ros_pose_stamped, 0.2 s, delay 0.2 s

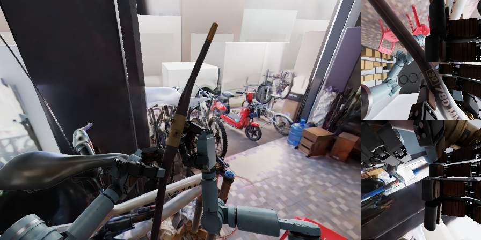R 450 -100 1437, 49 86 -10, -71 34 -62, 0, tips -67 -89 87, -67 -94 99, -41 -93 88, -14 -81 61, 5 -92 53. L 382 -63 1374, -55 -83 -13, 82 -50 -27, 28, tips -73 80 103, -76 124 112, -47 120 105, -12 82 60, 8 92 53. Base. Head -15 25. Camera 43 -13 1697, 87 -23 -44, -26 -96 -1
right_pose: {position: {x: 0.4502, y: -0.1003, z: 1.4373}, orientation: {x: -0.561, y: 0.483, z: 0.128, w: 0.659}}
right_gripper: {position: 0.0000}
right_thumb: {thumb_x: -0.0665, thumb_y: -0.0887, thumb_z: 0.0866}
right_index: {index_x: -0.0667, index_y: -0.0936, index_z: 0.0995}
right_middle: {middle_x: -0.0411, middle_y: -0.0927, middle_z: 0.0876}
right_ring: {ring_x: -0.0141, ring_y: -0.0814, ring_z: 0.0612}
right_little: {little_x: 0.0054, little_y: -0.0920, little_z: 0.0532}
left_pose: {position: {x: 0.3823, y: -0.0635, z: 1.3737}, orientation: {x: 0.606, y: 0.442, z: -0.620, w: 0.229}}
left_gripper: {position: 0.0281}
left_thumb: {thumb_x: -0.0732, thumb_y: 0.0796, thumb_z: 0.1032}
left_index: {index_x: -0.0757, index_y: 0.1239, index_z: 0.1116}
left_middle: {middle_x: -0.0472, middle_y: 0.1198, middle_z: 0.1049}
left_ring: {ring_x: -0.0120, ring_y: 0.0817, ring_z: 0.0597}
left_little: {little_x: 0.0082, little_y: 0.0918, little_z: 0.0529}
base: {forward: 0.0000, left: 0.0000, turn_left: 0.000}
head: {pan: -0.262, tilt: 0.440}

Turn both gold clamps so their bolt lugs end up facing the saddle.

right_pose: {position: {x: 0.4472, y: -0.1006, z: 1.4478}, orientation: {x: -0.571, y: 0.476, z: 0.105, w: 0.661}}
right_index: {index_x: -0.0669, index_y: -0.0940, index_z: 0.0998}
right_middle: {middle_x: -0.0410, middle_y: -0.0925, middle_z: 0.0874}
right_ring: {ring_x: -0.0141, ring_y: -0.0812, ring_z: 0.0606}
right_little: {little_x: 0.0054, little_y: -0.0918, little_z: 0.0528}
left_pose: {position: {x: 0.3832, y: -0.0664, z: 1.3796}, orientation: {x: 0.622, y: 0.420, z: -0.616, w: 0.241}}
left_gripper: {position: 0.0000}
left_thumb: {thumb_x: -0.0729, thumb_y: 0.0800, thumb_z: 0.1028}
left_index: {index_x: -0.0758, index_y: 0.1243, index_z: 0.1118}
left_middle: {middle_x: -0.0475, middle_y: 0.1205, middle_z: 0.1052}
left_ring: {ring_x: -0.0120, ring_y: 0.0818, ring_z: 0.0599}
left_little: {little_x: 0.0082, little_y: 0.0919, little_z: 0.0534}
